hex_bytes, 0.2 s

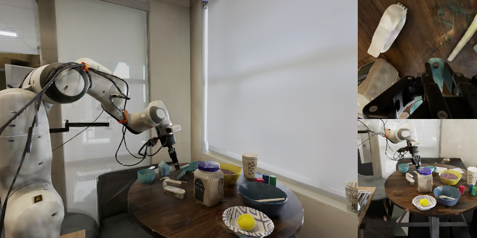R -8 294 848, 32 93 -14, -5 17 98, 22. Camera 390, 0 6 100, 100 0 0

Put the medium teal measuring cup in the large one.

9CB7E06F476D844481FF4
